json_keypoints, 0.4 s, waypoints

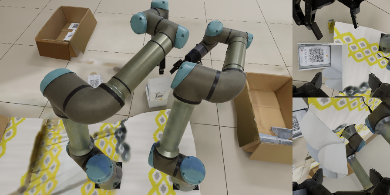R 487 -153 295, -61 73 -32, -74 -37 56, 88. L 470 -65 348, -31 -5 -95, -94 -16 31, 88. Camera -126 -11 1005, 54 2 -84, 2 -100 -1
{"right": {"points": [559.5, -240.4, 333.2, 526.3, -133.0, 264.9, 446.8, -173.0, 325.5]}, "left": {"points": [507.4, -58.9, 461.7, 420.0, -73.5, 364.6, 520.7, -56.2, 330.9]}}

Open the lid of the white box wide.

{"right": {"points": [563.2, -244.3, 325.6, 507.0, -149.2, 272.7, 472.5, -165.2, 303.2]}, "left": {"points": [507.9, -59.3, 435.9, 425.1, -74.0, 340.2, 503.4, -60.2, 308.6]}}
